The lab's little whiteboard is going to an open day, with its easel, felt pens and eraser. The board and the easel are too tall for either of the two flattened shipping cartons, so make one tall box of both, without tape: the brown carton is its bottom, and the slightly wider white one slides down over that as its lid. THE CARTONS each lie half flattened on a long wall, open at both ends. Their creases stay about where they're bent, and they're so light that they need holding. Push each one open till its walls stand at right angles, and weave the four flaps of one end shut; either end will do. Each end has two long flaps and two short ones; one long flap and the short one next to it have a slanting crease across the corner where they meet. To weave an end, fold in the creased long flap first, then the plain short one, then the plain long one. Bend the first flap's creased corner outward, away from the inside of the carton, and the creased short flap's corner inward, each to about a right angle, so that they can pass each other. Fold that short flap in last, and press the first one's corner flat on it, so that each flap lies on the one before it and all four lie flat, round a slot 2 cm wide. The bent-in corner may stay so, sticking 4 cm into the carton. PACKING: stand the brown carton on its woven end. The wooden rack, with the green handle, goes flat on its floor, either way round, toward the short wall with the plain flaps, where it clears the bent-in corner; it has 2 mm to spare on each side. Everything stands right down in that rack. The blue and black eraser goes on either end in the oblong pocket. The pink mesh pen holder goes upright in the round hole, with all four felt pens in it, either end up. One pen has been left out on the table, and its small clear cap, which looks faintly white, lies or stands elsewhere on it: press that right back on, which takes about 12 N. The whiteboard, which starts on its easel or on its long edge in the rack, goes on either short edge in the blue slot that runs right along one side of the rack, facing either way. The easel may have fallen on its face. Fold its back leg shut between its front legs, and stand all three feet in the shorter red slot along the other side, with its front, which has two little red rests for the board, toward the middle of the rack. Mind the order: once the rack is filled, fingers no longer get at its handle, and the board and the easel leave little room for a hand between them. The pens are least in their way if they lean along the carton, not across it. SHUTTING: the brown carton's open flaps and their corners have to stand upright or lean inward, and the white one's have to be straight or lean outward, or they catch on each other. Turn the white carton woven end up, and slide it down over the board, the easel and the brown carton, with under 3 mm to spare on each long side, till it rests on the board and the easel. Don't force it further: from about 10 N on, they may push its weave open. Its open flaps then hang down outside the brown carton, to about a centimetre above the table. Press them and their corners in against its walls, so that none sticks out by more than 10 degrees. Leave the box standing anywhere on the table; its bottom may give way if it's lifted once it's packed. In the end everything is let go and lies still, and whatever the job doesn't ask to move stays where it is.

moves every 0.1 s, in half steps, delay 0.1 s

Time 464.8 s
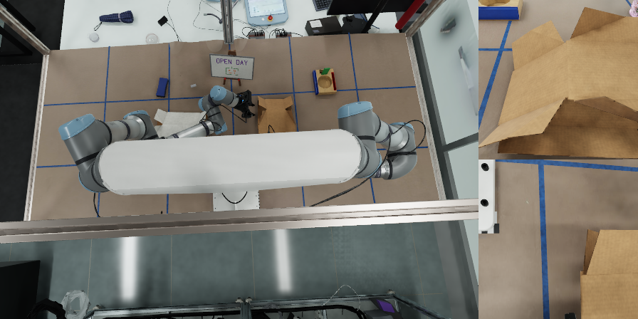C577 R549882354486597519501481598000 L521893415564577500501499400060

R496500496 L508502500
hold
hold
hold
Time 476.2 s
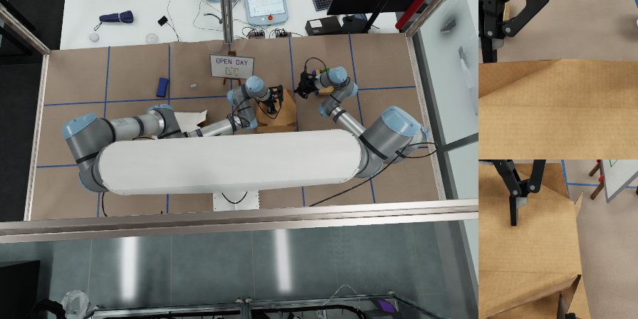C577 R578872438446584508502492600000 L550876413544590500500500400060

R460460486482494508500 L498504498
R454472484492498504500 L498504498
R452486482 L498504498
R448492478 L498504498
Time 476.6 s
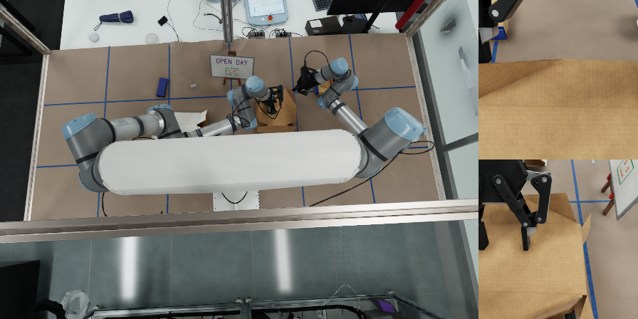C577 R574867436443582500500500600000 L550876413544590500500500400060

R458498482 L498504498
R470502488 L498504498
R510496480 L498504498
R546488472 L498504498
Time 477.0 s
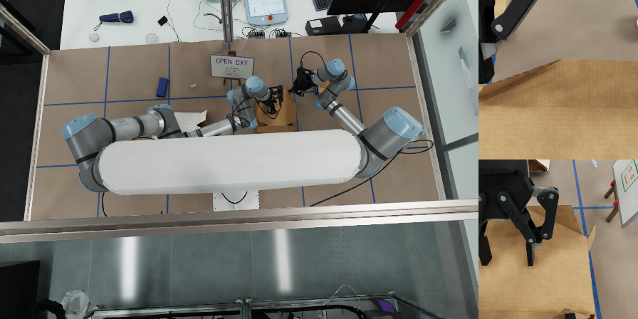C577 R569866434442582500500500600000 L550876413544590500500500400060

R544492438 L498504498
R534498408 L498504498
R512504382 L498504498
R494512364 L498504498
